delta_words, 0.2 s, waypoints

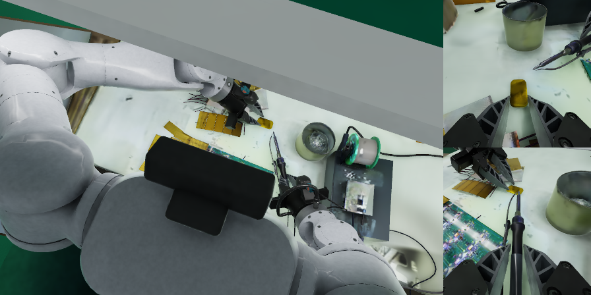R 162 801 139, -18 70 69, 98 8 18, 17. L 100 823 303, 67 71 -24, -34 0 -94, 25. Camera 834, 0 96 26, 100 0 0

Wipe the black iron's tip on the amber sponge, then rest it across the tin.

R right 1 up 4 away 10 tipnear 1 ccw 2 close 17 L down 1 tipaway 0 close 11
